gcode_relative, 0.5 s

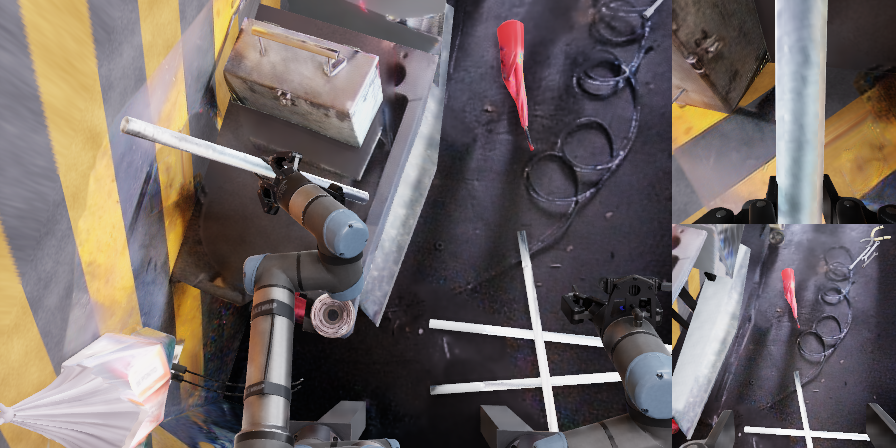R 381 -305 1298, 48 1 -88, 1 -100 -1, 88. L 624 329 1215, 54 64 -55, -84 45 -30, 31. Camera 298 4 2526, 16 13 -98, 3 -99 -13

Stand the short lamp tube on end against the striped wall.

T2 G91 G1 X55.7 Y80.4 Z3.4 A16.2 B-0.9 C-1.4 S0.0
